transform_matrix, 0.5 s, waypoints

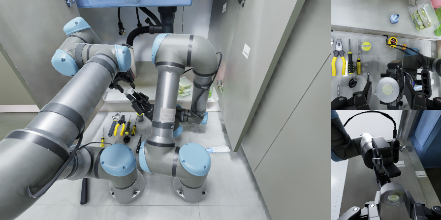R 295 131 292, 16 70 70, 99 -11 -12, 42. L 301 140 319, 21 -38 -90, -5 -93 38, 59. Camera -344 -41 739, 76 1 -65, 0 -100 -2
right matrix: 0.012 0.987 0.162 0.295 -0.708 -0.106 0.698 0.131 0.706 -0.123 0.698 0.292; gripper: 0.042
left matrix: 0.975 -0.049 0.214 0.301 0.036 -0.926 -0.377 0.140 0.217 0.375 -0.901 0.319; gripper: 0.059

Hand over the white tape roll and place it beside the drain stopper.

right matrix: 0.014 0.987 0.162 0.295 -0.708 -0.104 0.698 0.130 0.706 -0.124 0.697 0.292; gripper: 0.002
left matrix: 0.976 -0.059 0.211 0.299 0.026 -0.925 -0.379 0.137 0.217 0.375 -0.901 0.308; gripper: 0.018
